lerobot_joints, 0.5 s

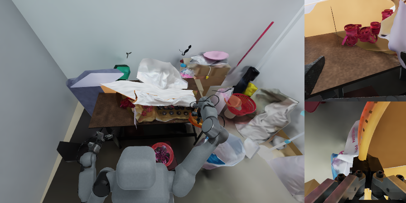R joints 74 55 -149 66 64 -21 -68, 503 -503 159, -8 -13 -99, 85 -53 0, 3. L joints 97 -64 -72 -135 -38 32 25, 423 341 212, 95 -22 -24, -23 -97 -2, 100. Camera -77 -66 1216, 63 1 -78, 1 -100 -1
{"right_j1.pos": 73.8, "right_j2.pos": 55.3, "right_j3.pos": -148.6, "right_j4.pos": 66.2, "right_j5.pos": 63.7, "right_j6.pos": -21.1, "right_j7.pos": -68.0, "right_grip.pos": 3, "left_j1.pos": 97.1, "left_j2.pos": -64.4, "left_j3.pos": -71.9, "left_j4.pos": -134.8, "left_j5.pos": -38.2, "left_j6.pos": 32.3, "left_j7.pos": 25.1, "left_grip.pos": 100}

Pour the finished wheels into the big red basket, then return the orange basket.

{"right_j1.pos": 63.5, "right_j2.pos": 53.6, "right_j3.pos": -143.8, "right_j4.pos": 52.7, "right_j5.pos": 59.4, "right_j6.pos": -13.1, "right_j7.pos": -66.1, "right_grip.pos": 0, "left_j1.pos": 97.1, "left_j2.pos": -64.4, "left_j3.pos": -71.9, "left_j4.pos": -134.8, "left_j5.pos": -38.2, "left_j6.pos": 32.3, "left_j7.pos": 25.1, "left_grip.pos": 100}
